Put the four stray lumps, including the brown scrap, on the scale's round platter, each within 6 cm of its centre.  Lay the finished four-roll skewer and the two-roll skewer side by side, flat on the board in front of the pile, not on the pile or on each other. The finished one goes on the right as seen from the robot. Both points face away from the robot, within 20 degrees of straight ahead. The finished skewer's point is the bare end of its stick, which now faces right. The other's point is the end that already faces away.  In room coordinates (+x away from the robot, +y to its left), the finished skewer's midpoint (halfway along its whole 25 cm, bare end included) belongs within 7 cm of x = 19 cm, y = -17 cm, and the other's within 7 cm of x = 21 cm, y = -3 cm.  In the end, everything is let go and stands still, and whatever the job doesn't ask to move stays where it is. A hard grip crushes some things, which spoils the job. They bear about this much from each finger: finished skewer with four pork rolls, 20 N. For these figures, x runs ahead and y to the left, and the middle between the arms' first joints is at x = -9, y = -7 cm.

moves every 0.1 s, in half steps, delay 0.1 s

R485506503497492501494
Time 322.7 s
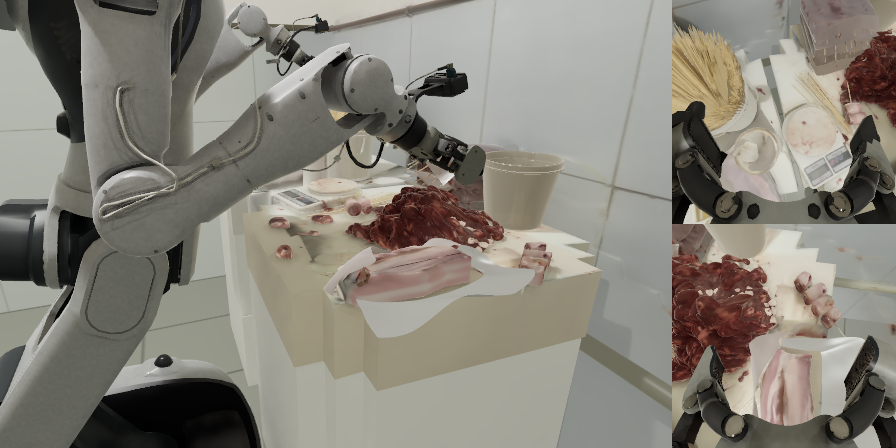C520 R556544425573556539548498413121e445543372 L503511564580559509509502400121e392522543

R469514508494482503495
R450524510488474505488
R439528509485468503491
R460520504490480502494
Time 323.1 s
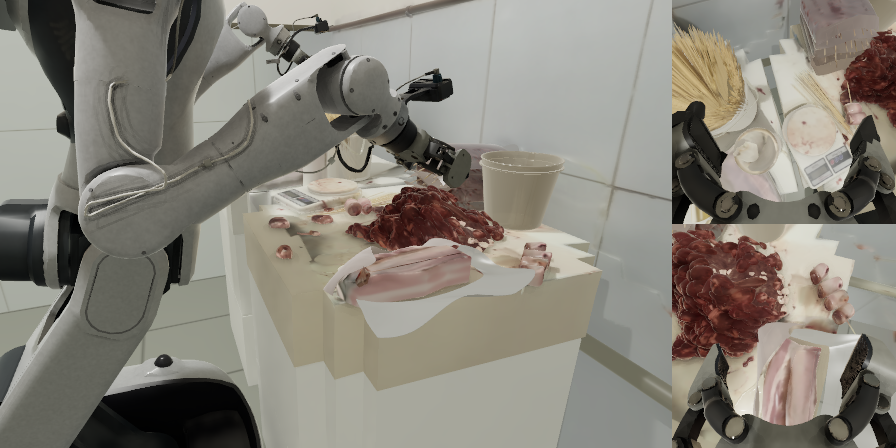C520 R549547428566559547561495421111e443542367 L503511564580559509509502400121e392522543

R458522503489480503490
R443526511488470505491
R461520507491478504494
R461520505489478503490
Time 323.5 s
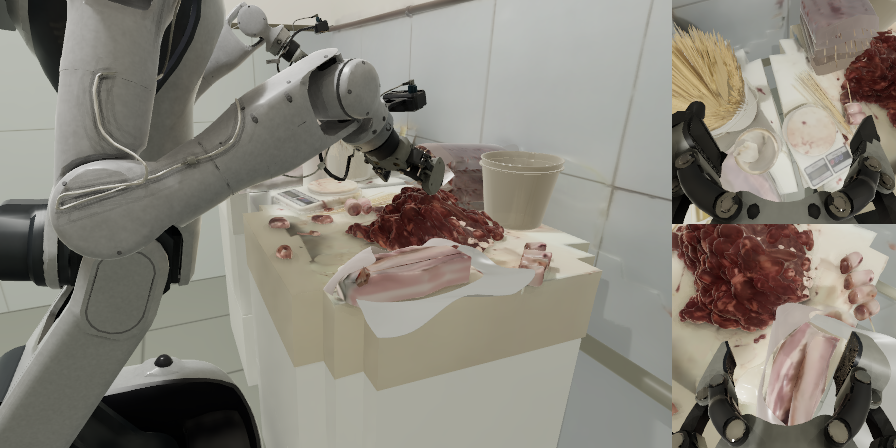C520 R539551430555564553574491434100e440540360 L503511564580559509509502400121e392522543

R443526511487468504491
R433532512484464505486
R433532512484464505490
R435530513484464505485
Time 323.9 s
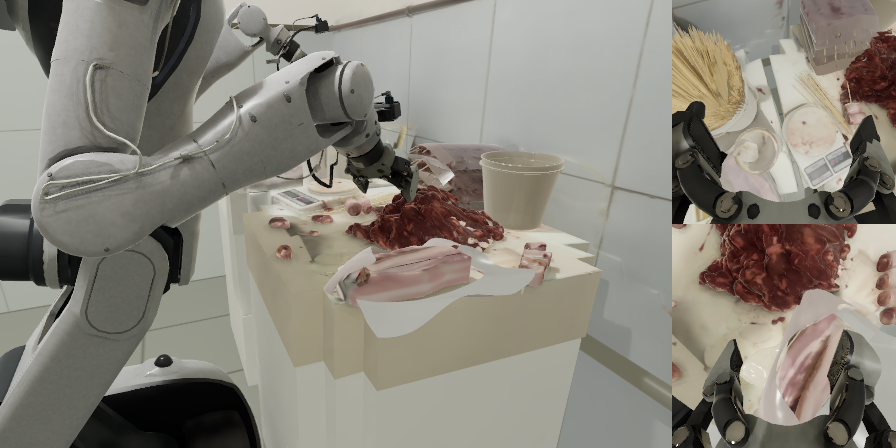C520 R528556432541571558587488453085e441537354 L503511564580559509509502400121e392522543

R435530512484464505490e524476454
R435528512486462506485e532474451
R436528510484460505490
R438530511482462504486
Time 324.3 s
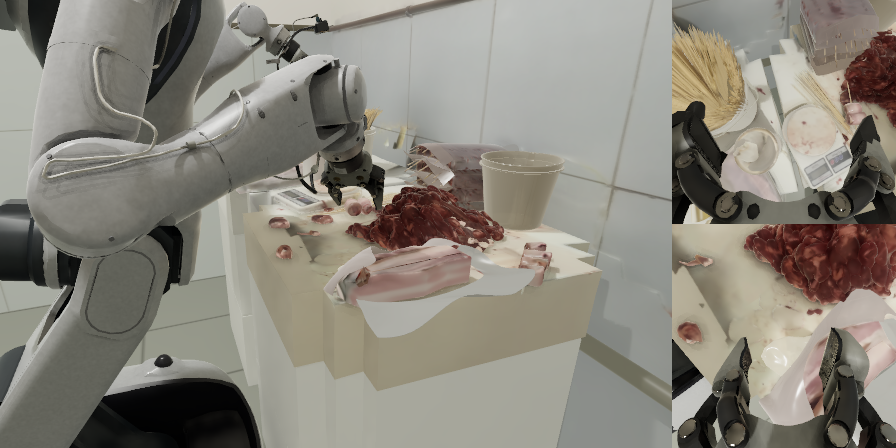C520 R514562435522578559597488479068e445533346 L503511564580559509509502400121e392522543

R437530513485464503490
R435530513487464504490e550474469
R433530512486464506495e561470469
R437532508482462504500
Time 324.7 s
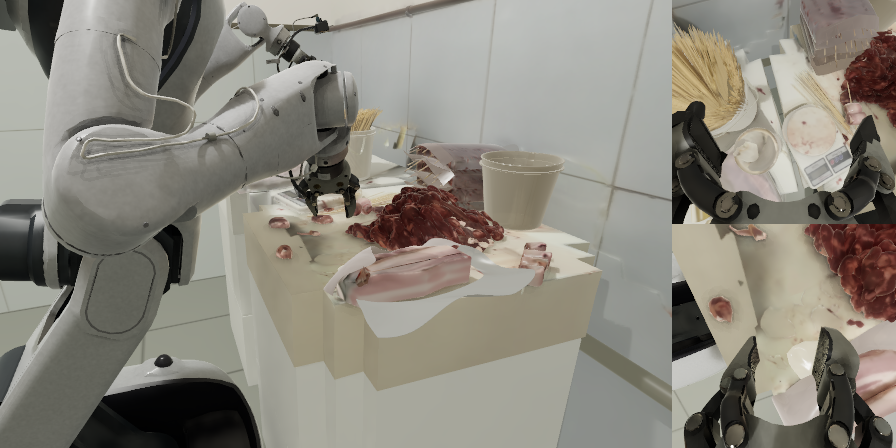C520 R498569439502585553599492510053e453530342 L503511564580559509509502400121e392522543

R444528509485466503500
R462516508492478503500e544484493
R469514508495482502500e548480491
R472516501491482500500
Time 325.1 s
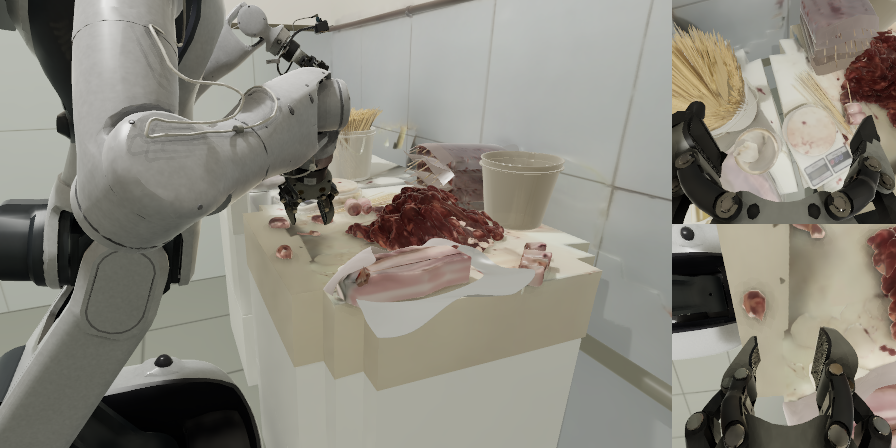C520 R490573440491588546596495527053e461527341 L503511564580559509509502400121e392522543

R473514504492484503500
R477510506495486502500e537488503
R481508506497490501500e540480496
R489508499496490500500
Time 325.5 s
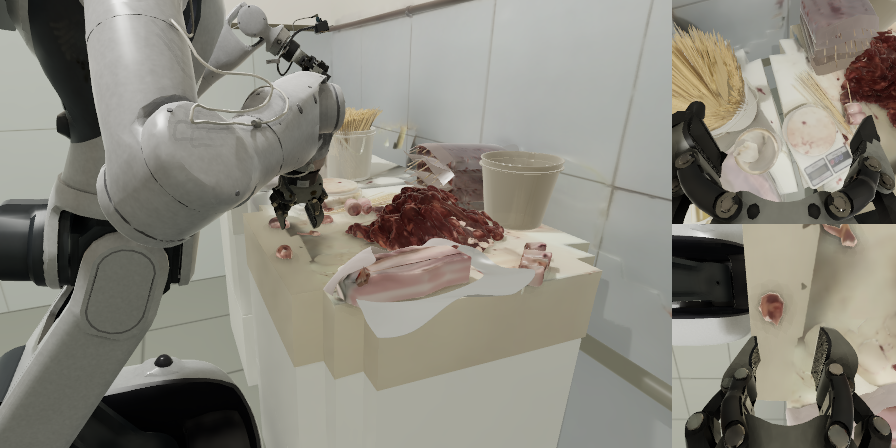C520 R484575441486590541593498538053e467526342 L503511564580559509509502400121e392522543

R488508501496492500500
R487506503496494500500
R487506504497492501500e531484500
R489506503499492502500e539478498
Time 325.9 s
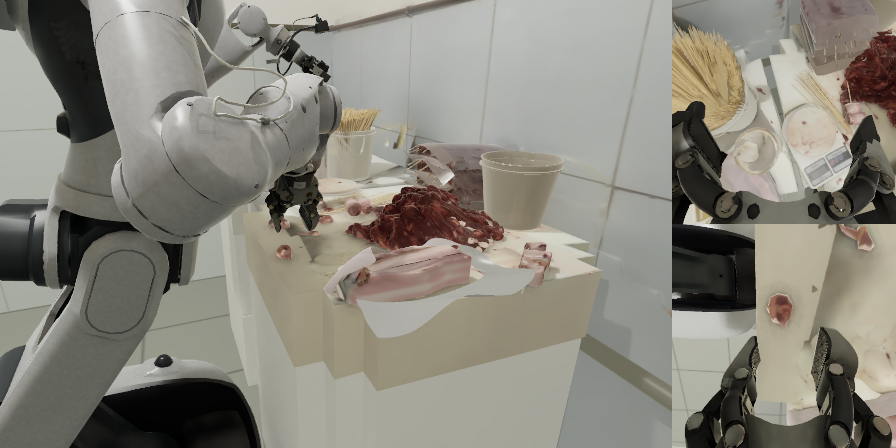C520 R481576442483591538590499543053e471525342 L503511564580559509509502400121e392522543

R500504496
hold
hold
hold
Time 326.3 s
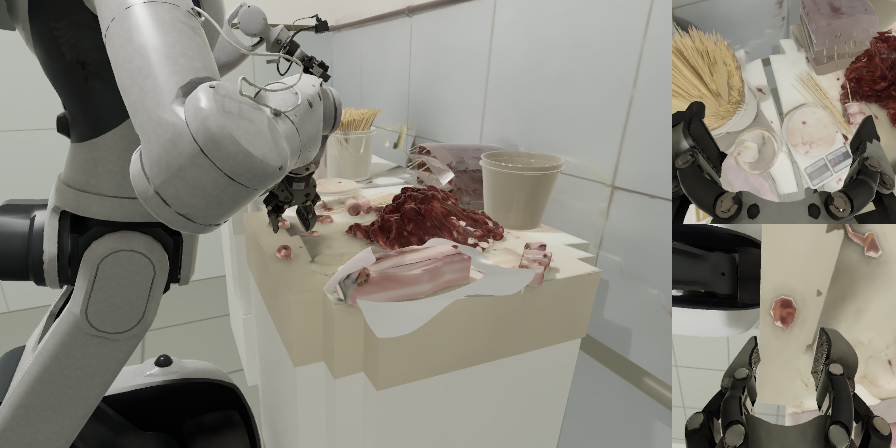C520 R480577442482591537589500545053e475522342 L503511564580559509509502400121e392522543

hold
R495522502
R490544506
R485554508
R485552512
R486546513e501512516
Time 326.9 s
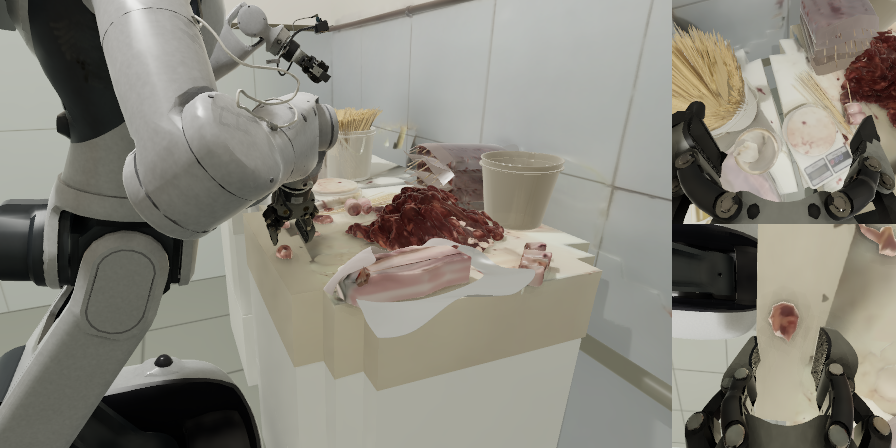C520 R480585443482591537589499545053e473524343 L503511564580559509509502400121e392522543

R487540516e502510517
R495522509498500499460
R497506505500500500460
R499500502500500500460
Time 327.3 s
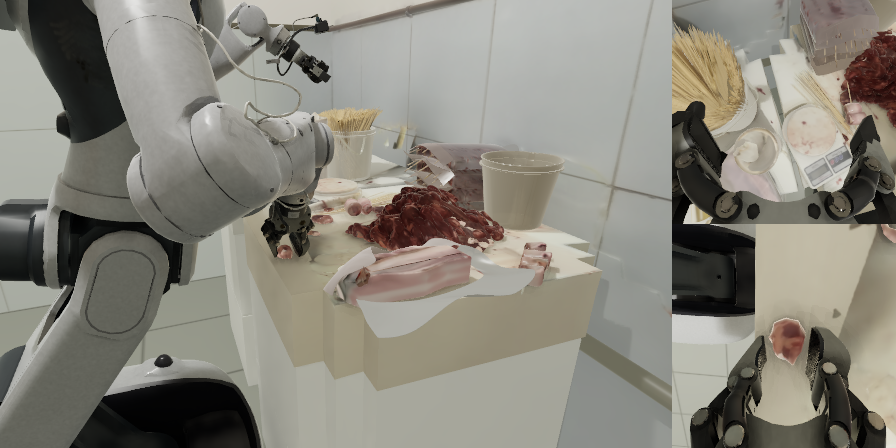C520 R478591445482591537589500545032e472526346 L503511564580559509509502400121e392522543

R500500500500500500475
R500500500500500500475
R500500500500500500475
R502486496
R504470493
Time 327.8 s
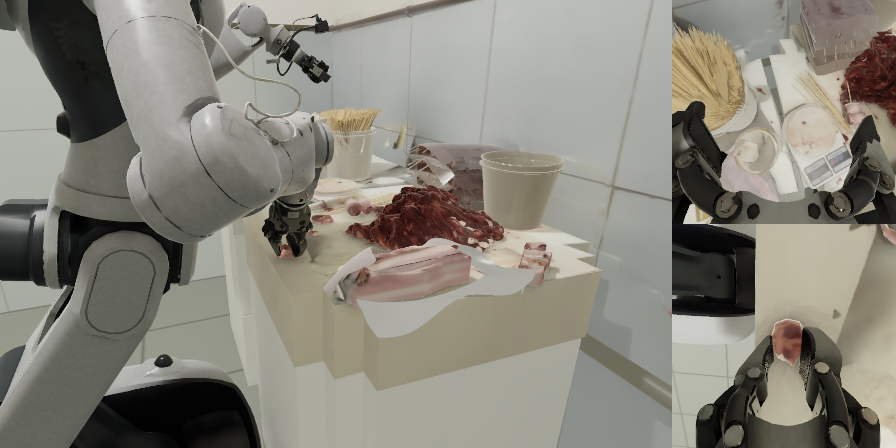C520 R477591445481591537589500545025e473526345 L503511564580559509509502400121e392522543

R510452489
R512444486
R513452489
R509462491
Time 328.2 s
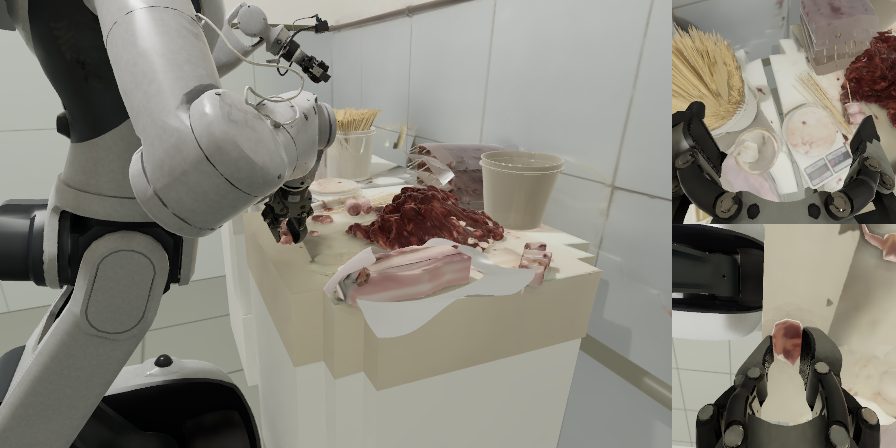C520 R478582443481591537589501545025e475523343 L503511564580559509509502400121e392522543

R505480496e517484493
R504492497e513488496
R501498498
hold
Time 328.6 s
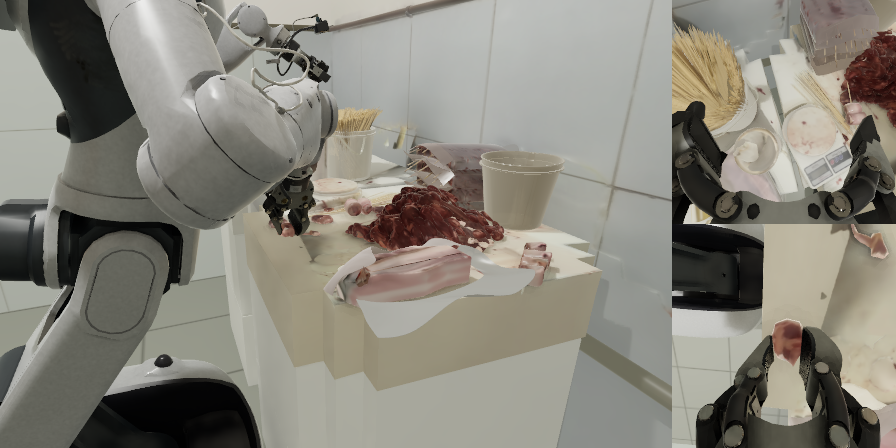C520 R479578442482591537589500545025e477521342 L503511564580559509509502400121e392522543

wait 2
R504498527500504500490
R507496551502508501490
R509494570504510500490
R511494575504510500490
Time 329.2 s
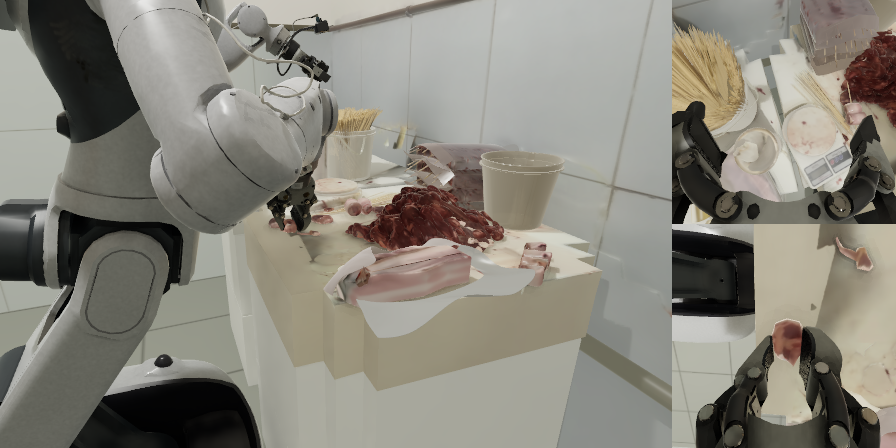C520 R481578450484591538592500540025e479525349 L503511564580559509509502400121e392522543

R510494577504510500490e530518563
R510494577504510500490e535510563
R513494574504508500490
R512494576504510500490
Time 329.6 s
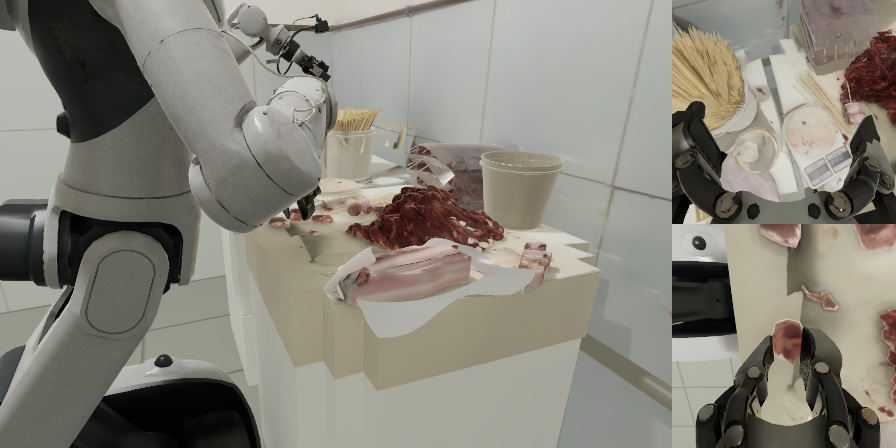C520 R482577463486590541594499534025e482529359 L503511564580559509509502400121e392522543

R506496548502506501490
R504494549502506501490e524496541
R511496562502510501490e528494551
R513492574504510500490
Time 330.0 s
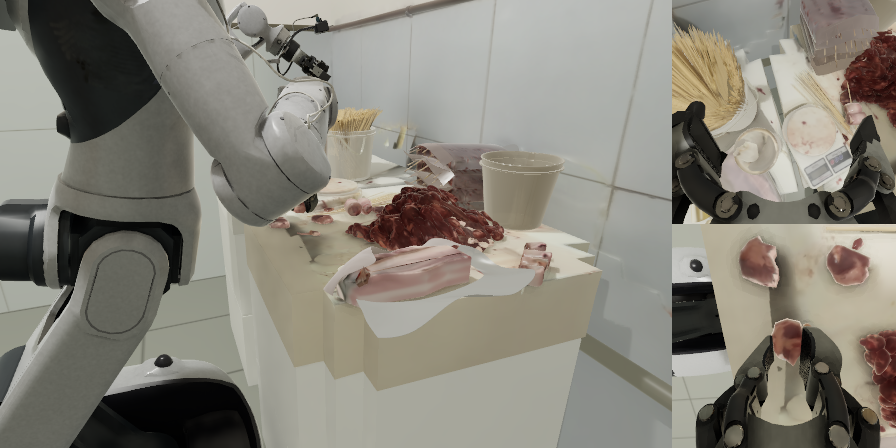C520 R484576476488589544596499527025e485530371 L503511564580559509509502400121e392522543

R506496548503506499490
R506496548503506499490
R511496562503510499490e515494553
R511492575504510500490e517490563
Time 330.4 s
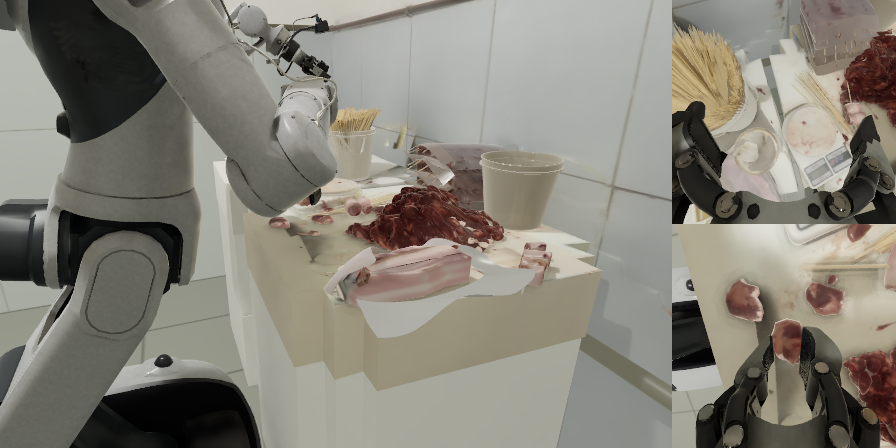C520 R486575488491588547598499520025e487531381 L503511564580559509509502400121e392522543

R506494548
R506496548502506501490
R509498561502510501490
R508492576504510500490
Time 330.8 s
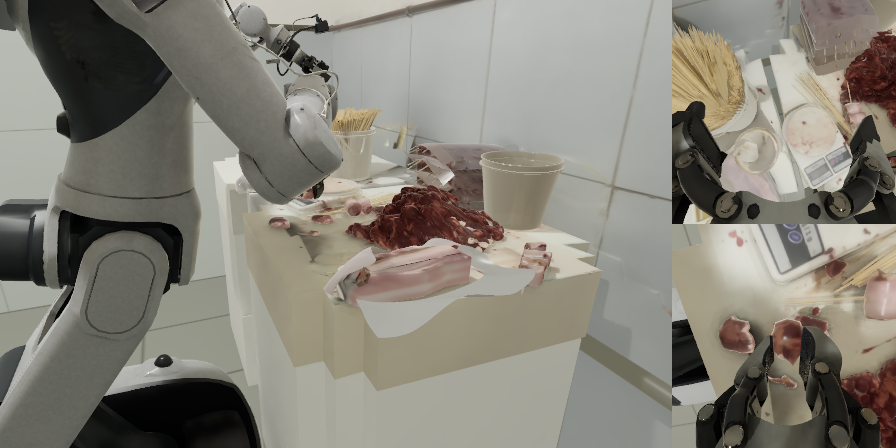C520 R488575497493587548599499516025e489529389 L503511564580559509509502400121e392522543

R504494549e510486541
R506494548502506501490e510482541
R513496561501508498490
R511494575504510500490
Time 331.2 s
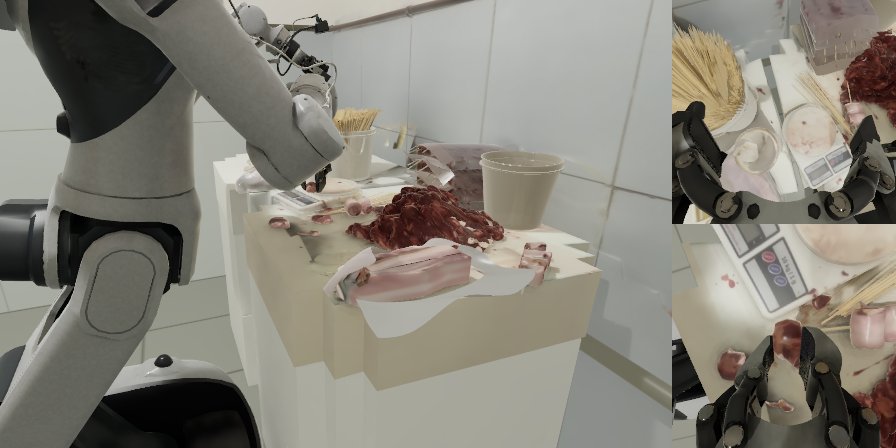C520 R490574511497587550600499509025e489527400 L503511564580559509509502400121e392522543

R502494548504506502490
R505496547502508501490
R513496563503512499490
R511492575504512500490
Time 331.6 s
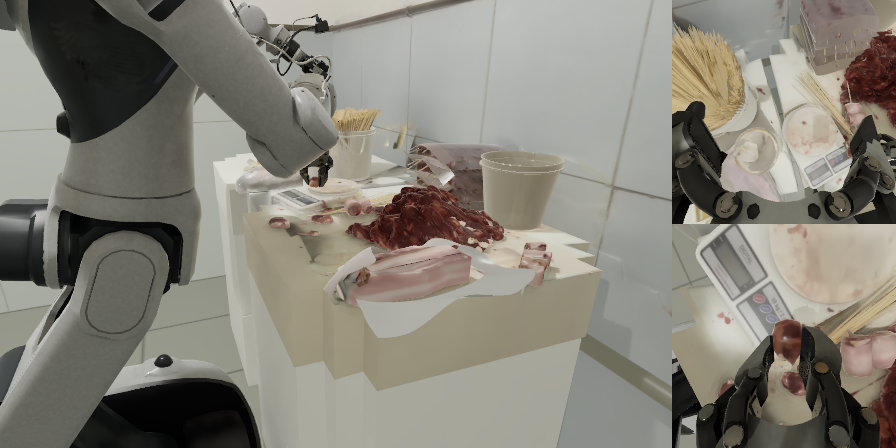C520 R491573520499586552600499503024e487525409 L503511564580559509509502400121e392522543

R505492547504508502490
R505496547502508501490
R510502555502510501490
R506498557503508499490
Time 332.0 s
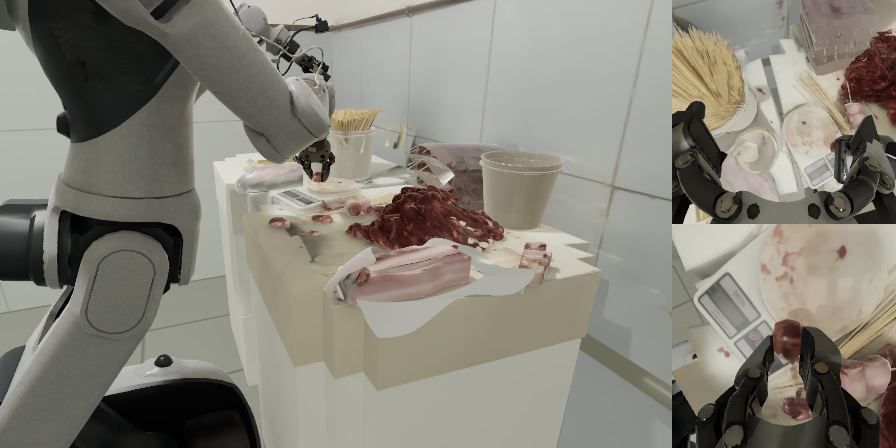C520 R493573531502585553600500496024e484522419 L503511564580559509509502400121e392522543

R503498533
R501508521502502501490
R503518520
R504520518
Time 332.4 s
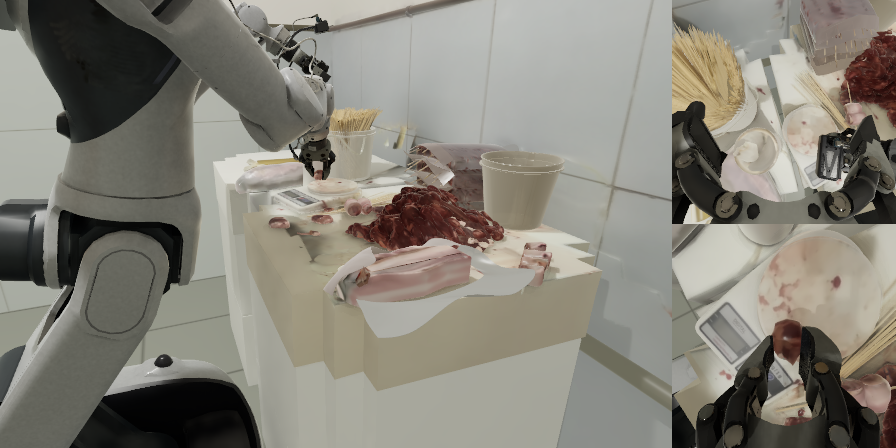C520 R494574538504584555600500493024e482518426 L503511564580559509509502400121e392522543

R502512514
R500512509
R501512507e505488507
R502514505e507486508
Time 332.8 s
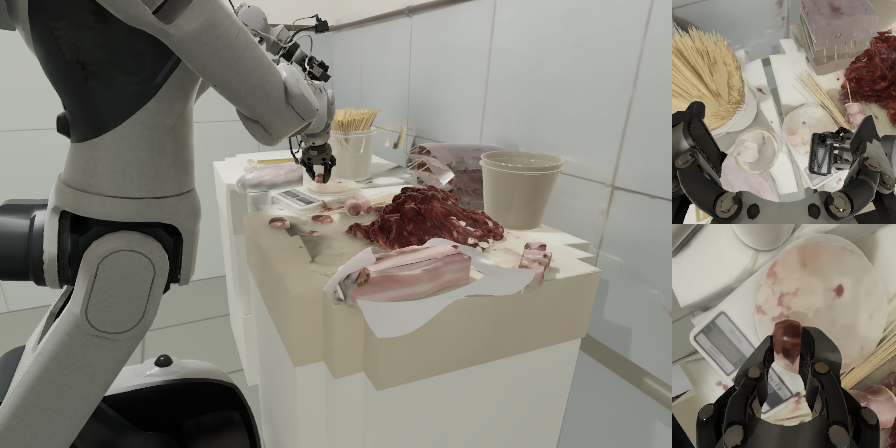C520 R494577541503584555600501493024e480517429 L503511564580559509509502400121e392522543

R507514504
R503516504
R498512504
R499506502500502500515
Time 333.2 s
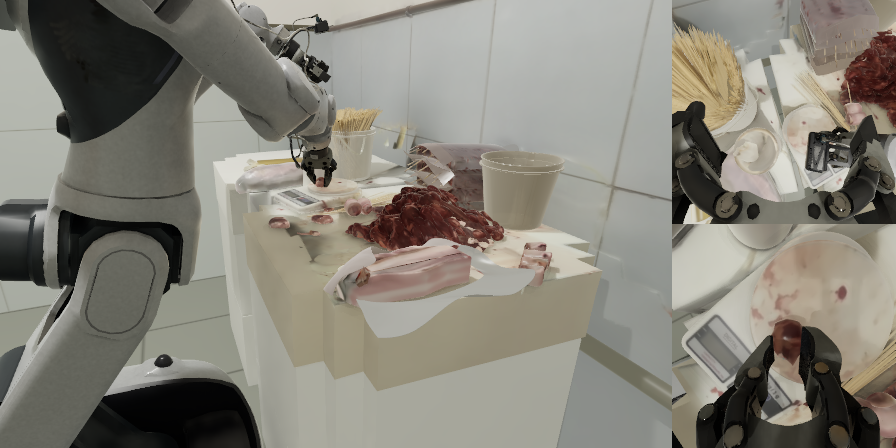C520 R494580542504584555600500493024e481515430 L503511564580559509509502400121e392522543

R499502502500502500515
R497502501500500500512
hold
hold
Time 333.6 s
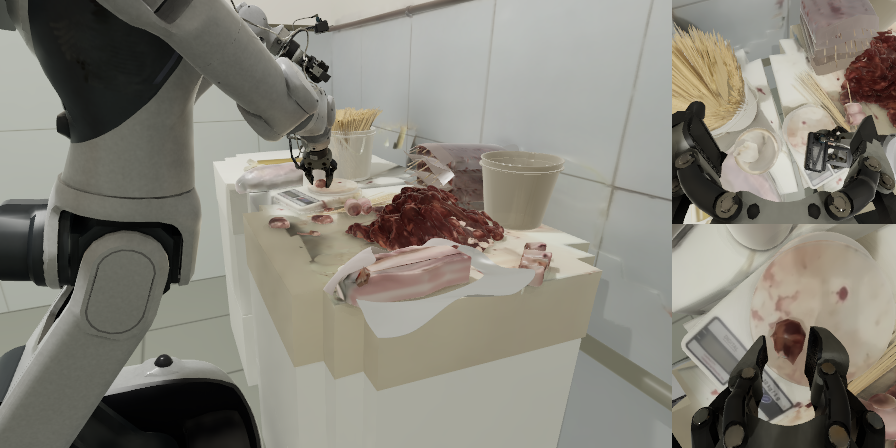C520 R494580542504584555600500492038e480515430 L503511564580559509509502400121e392522543

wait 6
R501476494
R499450488
R517430468500502500500
R533426449500504500500
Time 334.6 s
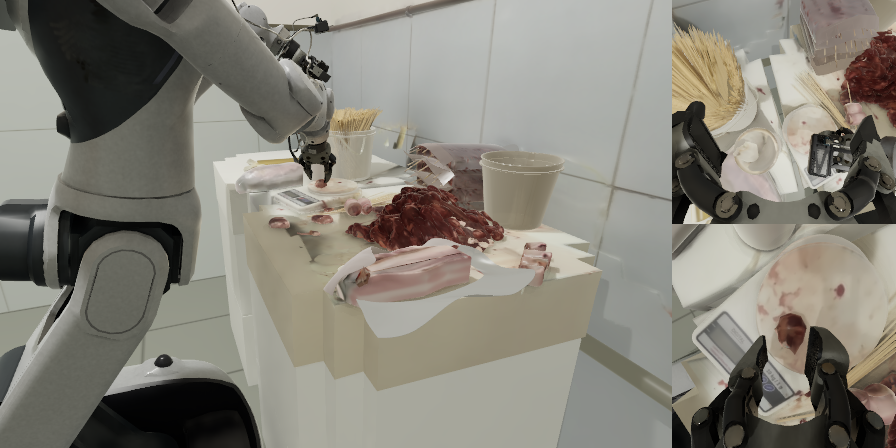C520 R494574540504584554600500493038e483516428 L503511564580559509509502400121e392522543

R548446442498506499506
R552466444498508499506
R550476443498508499500
R533484463
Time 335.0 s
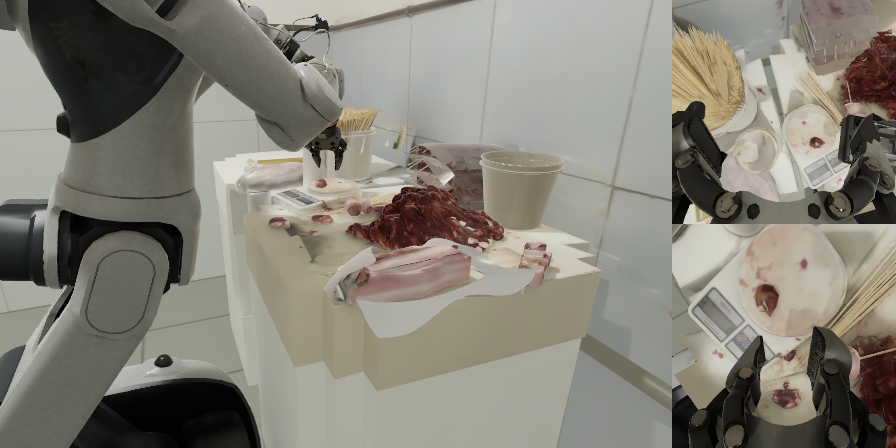C520 R502564529506585553599500489043e490517418 L503511564580559509509502400121e392522543

R533486463500506500500
R538480452497506501500
R548478442497508501500
R535484464
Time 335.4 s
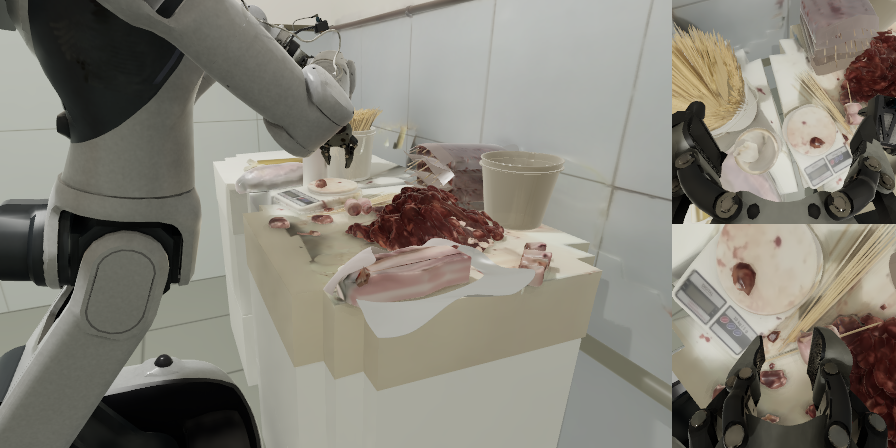C520 R508561520508585551599500485043e494518411 L503511564580559509509502400121e392522543

R533490463498506499508
R539488450498506499508e528488458
R551484441498508499505e534484448
R538490461496506498500
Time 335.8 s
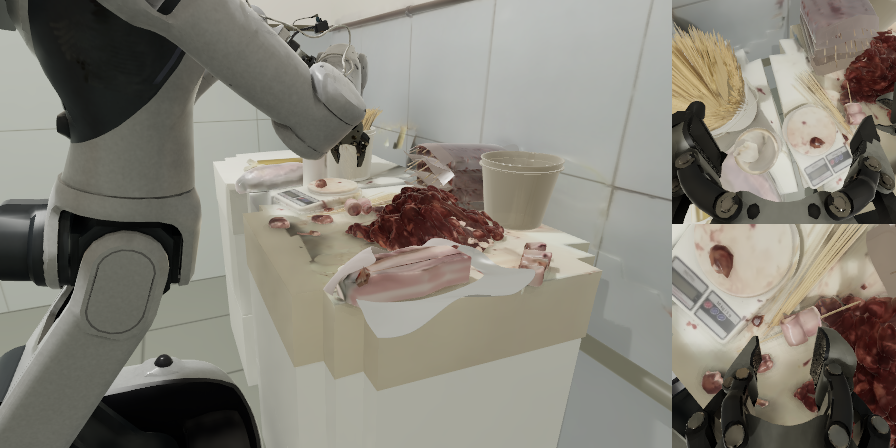C520 R515559512510586550598500481050e498517404 L503511564580559509509502400121e392522543

R534492461498506499500
R537490450498506499500
R551492436497508501500
R532496460
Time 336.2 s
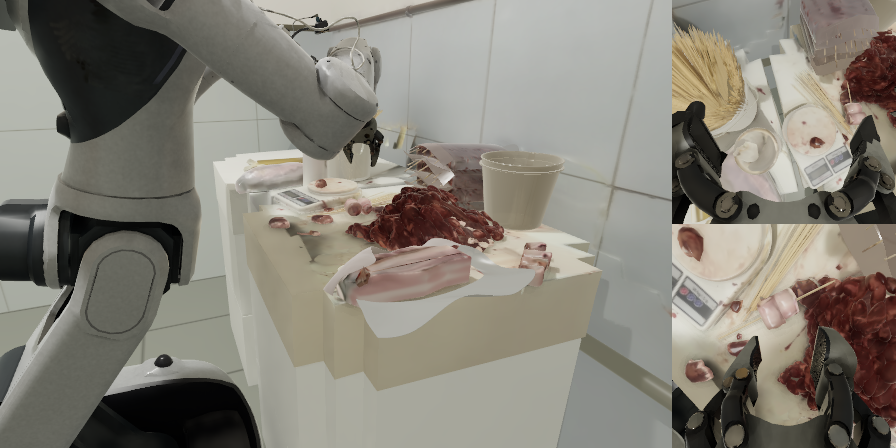C520 R523557503512586549597499477050e501516396 L503511564580559509509502400121e392522543

R532496460498504499507e519482463
R535496450498504499507e521478455
R555494436496508498505
R535496459
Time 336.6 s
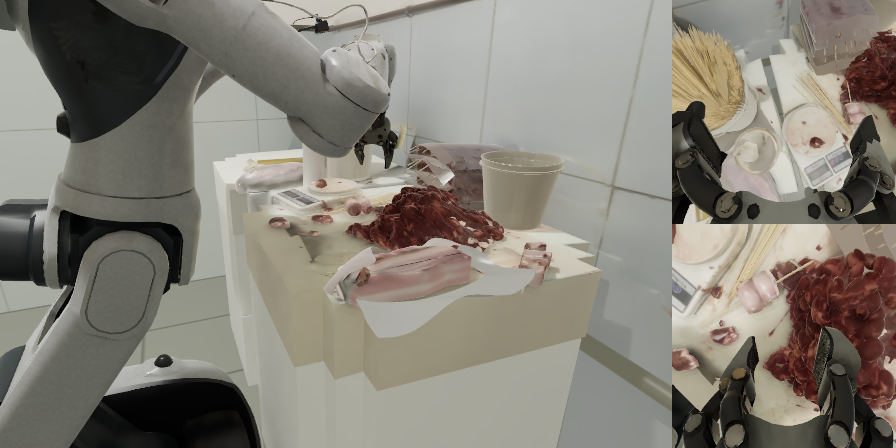C520 R530557494513587547597499474057e504514389 L503511564580559509509502400121e392522543

R534496461
R536498451498504499500
R553498437498508499500
R529500461e511480465
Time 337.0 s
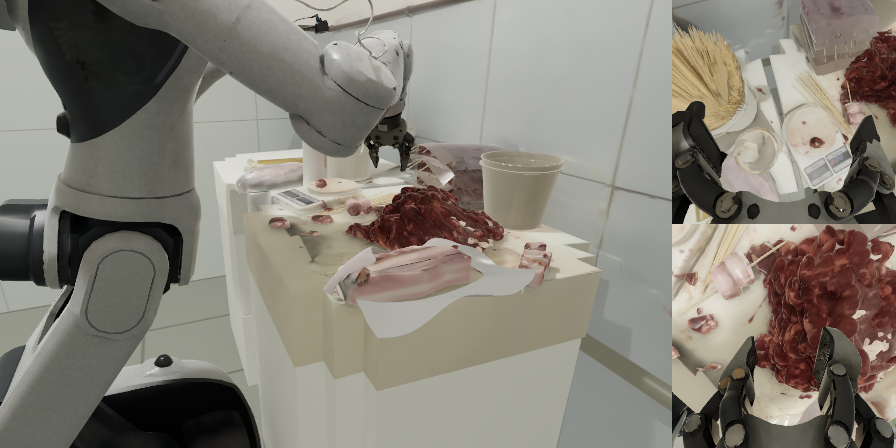C520 R538556483515588546596498471057e506512381 L503511564580559509509502400121e392522543

R532500460500506500506e510478467
R540500449496506498506
R553500437496508498500
R534498461
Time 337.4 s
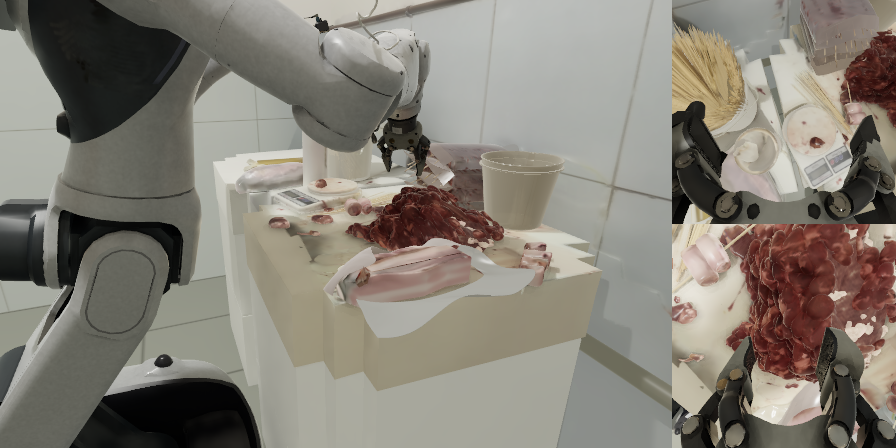C520 R544557476517588544595498469063e507509375 L503511564580559509509502400121e392522543

R535502459500506500500
R538504452499504502500
R551508436497508501500
R532504460498506499500
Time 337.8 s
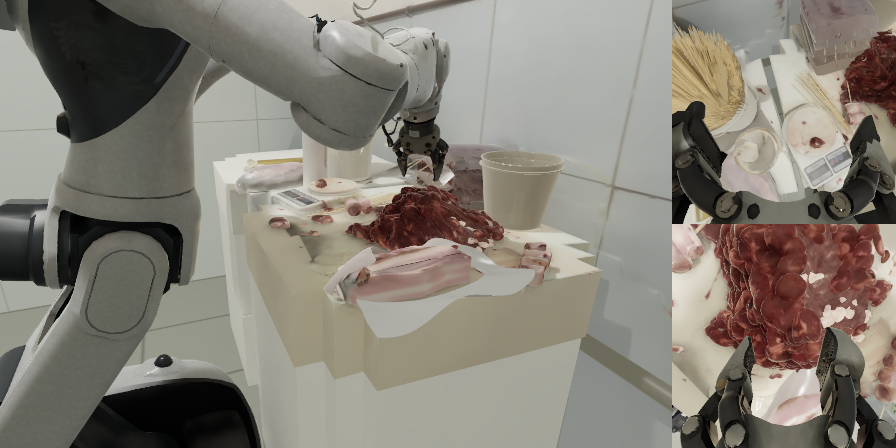C520 R551558467518589543594498466063e506508369 L503511564580559509509502400121e392522543

R530506459498506499508
R538508452497506501508e502484474
R550510438497508501505e500482470
R535504459498506499500
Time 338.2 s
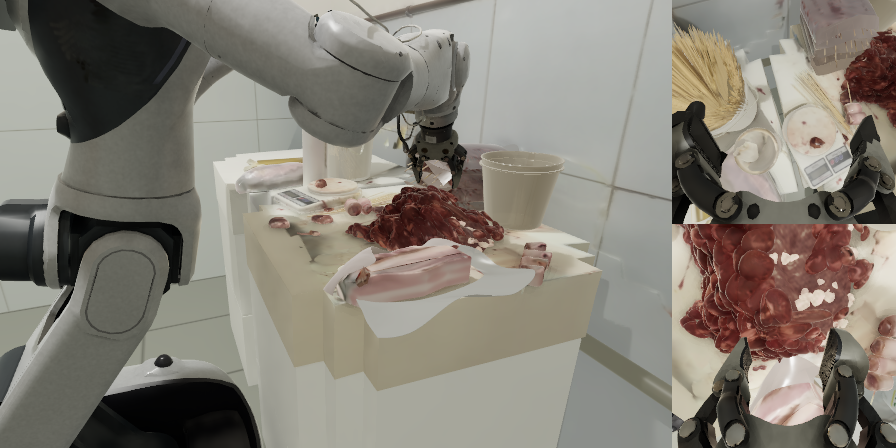C520 R558560458519589541593498462070e506506365 L503511564580559509509502400121e392522543

R530508459498506499500
R538510452498506499500
R548516437497508501500
R532508460499506502500
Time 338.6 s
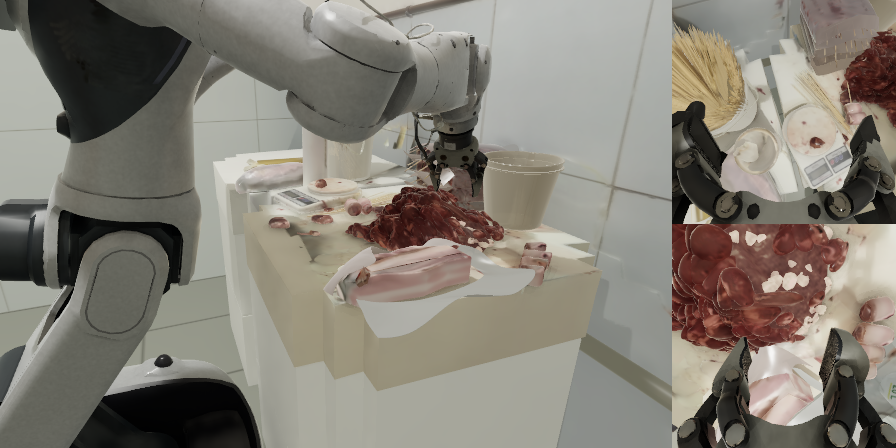C520 R566562449521590539591496459070e506504361 L503511564580559509509502400121e392522543

R531510462498506499500
R537512454498506499500
R548518437497508501500
R532510460500506500500
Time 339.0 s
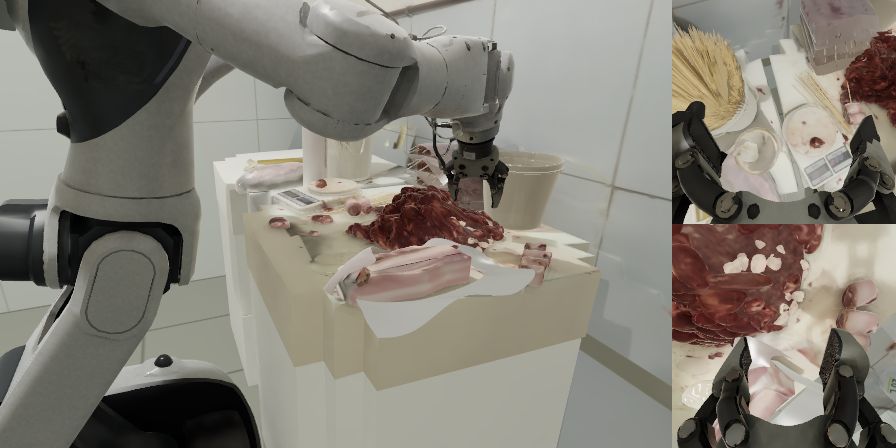C520 R572565440522590537590496456070e505504359 L503511564580559509509502400121e392522543

R531508462500506500500
R537514454498506499500
R547520439496508500500
R531510462
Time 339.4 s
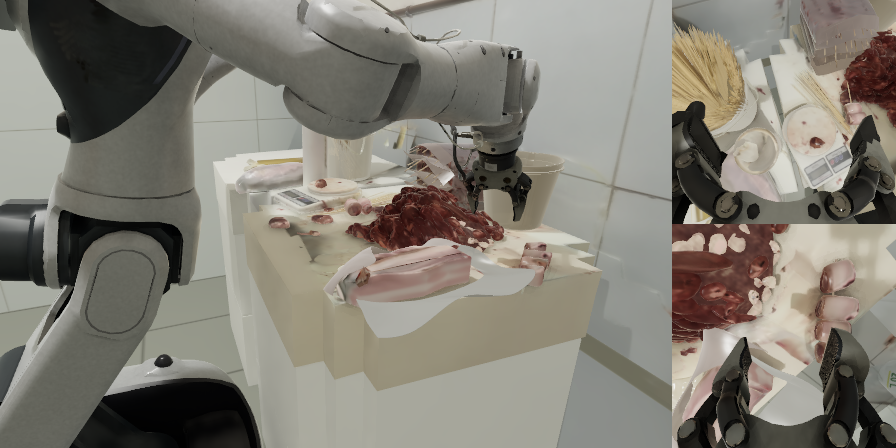C520 R579568431523591536588496453070e505503358 L503511564580559509509502400121e392522543

R526510468500506500500
R528512467
R529516461498504499500
R526510468498506499500e500506509
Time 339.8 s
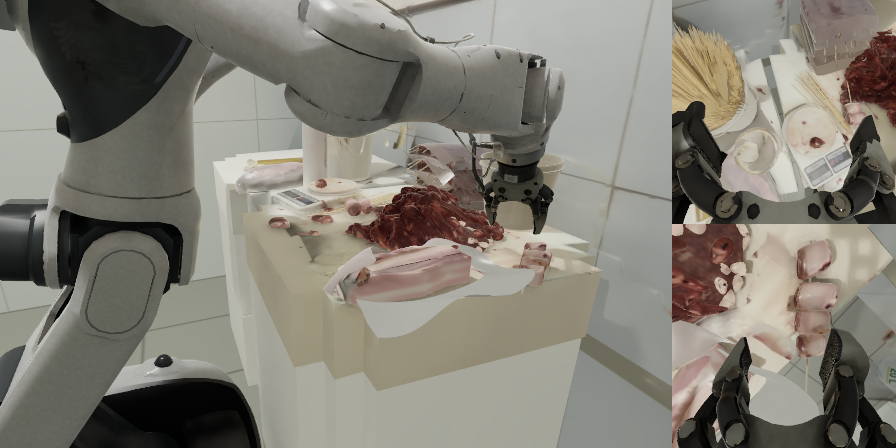C520 R586571423525591534587495450070e505503359 L503511564580559509509502400121e392522543

R520508479e500508509
R510506489
R507504490
R509504491
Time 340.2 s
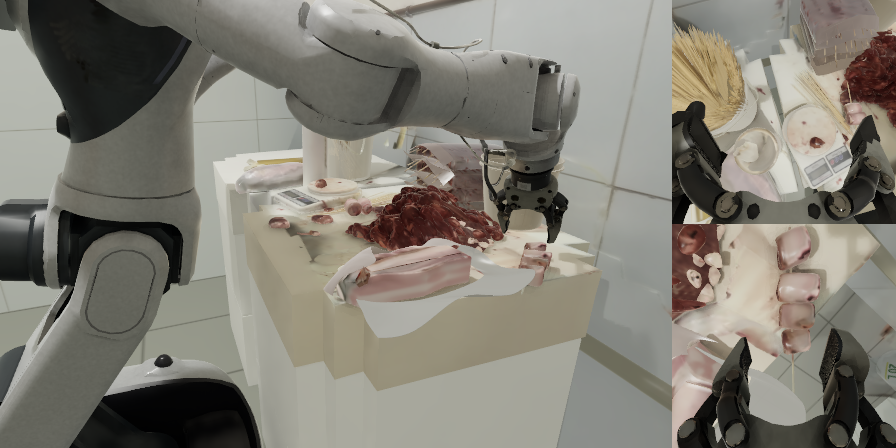C520 R588573420525591533586495449070e505503360 L503511564580559509509502400121e392522543

R511504488500502500500
R512502490
R512502490498502499500
R510502489
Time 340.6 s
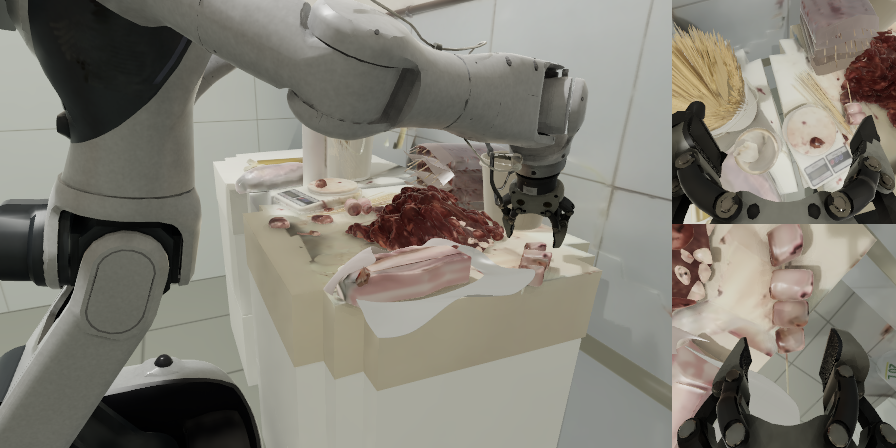C520 R590574417525591533586495449070e506503360 L503511564580559509509502400121e392522543

R508500493
R505498496
hold
hold
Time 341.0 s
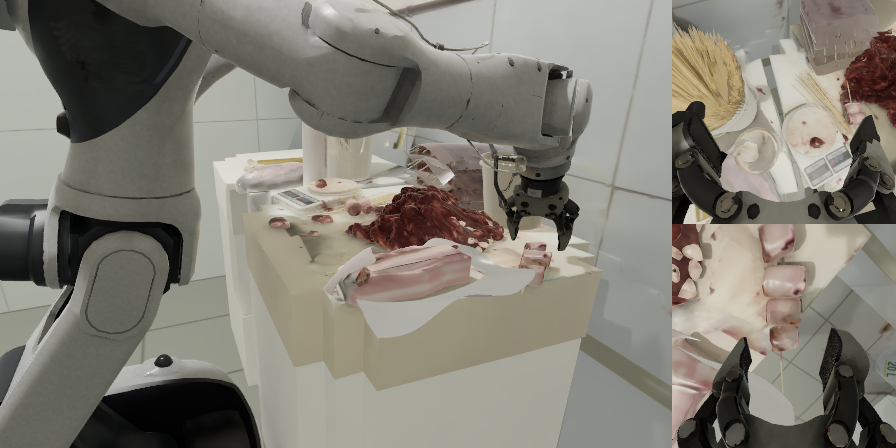C520 R591574416525591532585494448070e506503361 L503511564580559509509502400121e392522543

hold
R505516507
R508534515502500501500
R506550519503498504500
R507552522
R509544518
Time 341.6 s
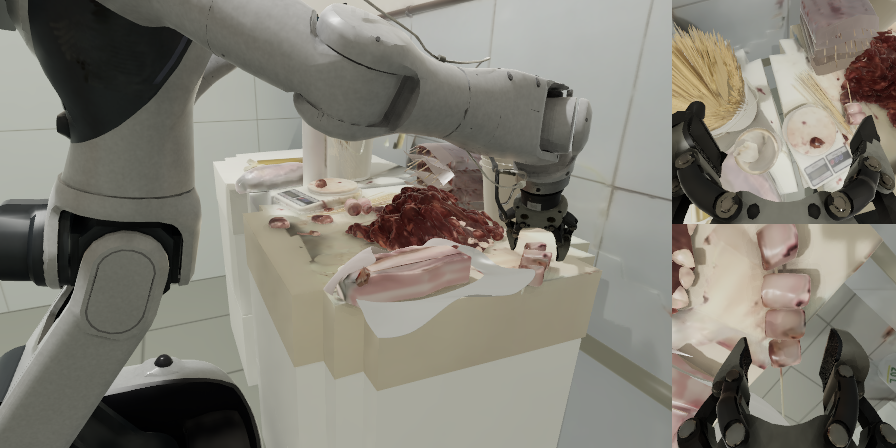C520 R593582419525591534586496449070e507505367 L503511564580559509509502400121e392522543

R506538519
R508532515
R506532514
R504518509499500502494
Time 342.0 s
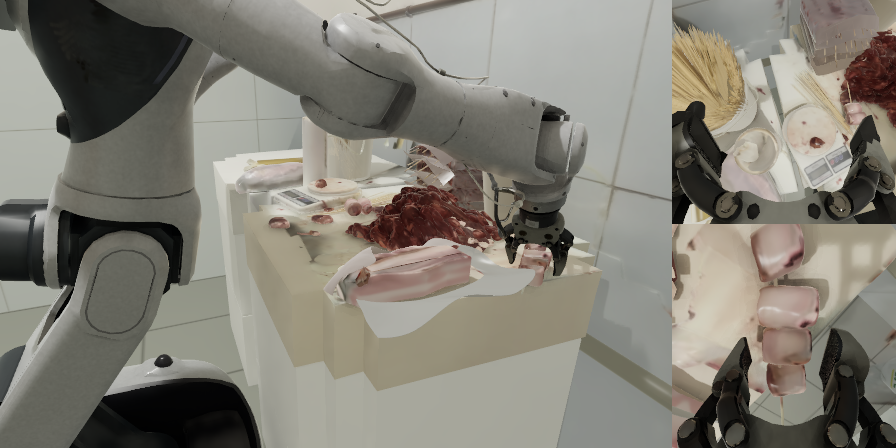C520 R594589421524591534586496449070e509506375 L503511564580559509509502400121e392522543

R500506504499500502494
R504498502500500500489
R502500501500500500489
R500500500500500500489
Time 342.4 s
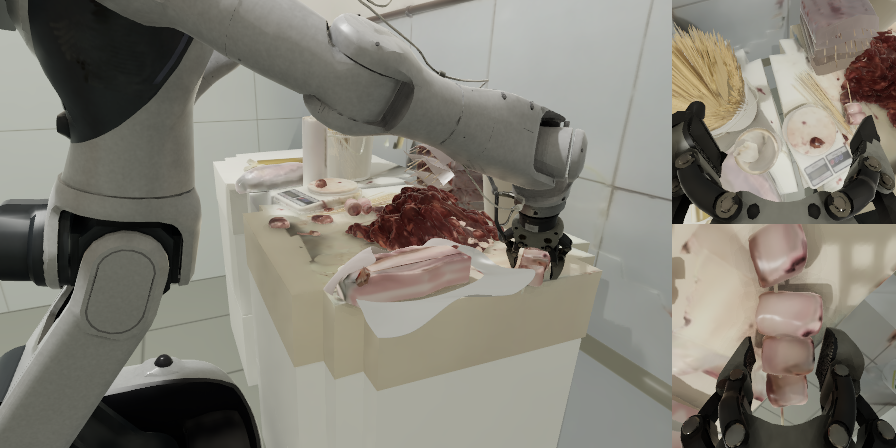C520 R595591422524591533586496449060e509505380 L503511564580559509509502400121e392522543

R500500500500500500489
R501500498500500500489
R501500498500500500489
R500500500500500500489
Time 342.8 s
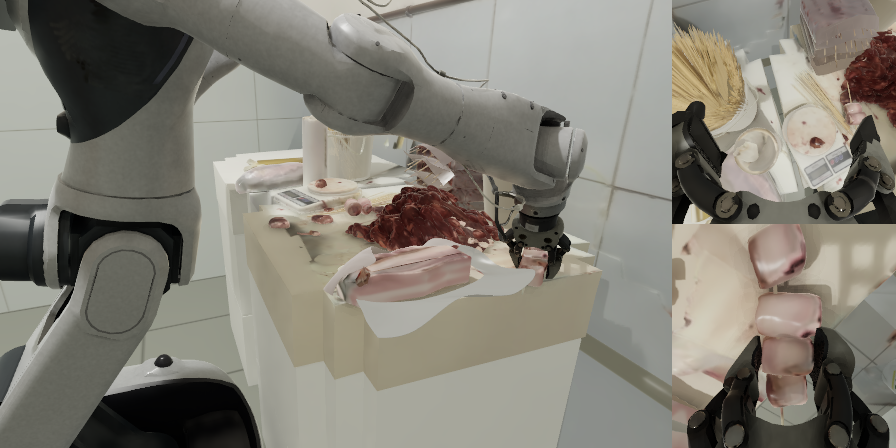C520 R595591422524591534586496449044e509505380 L503511564580559509509502400121e392522543

R500500500500500500489
R500500500500500500489
R500500500500500500489
R500500500500500500494
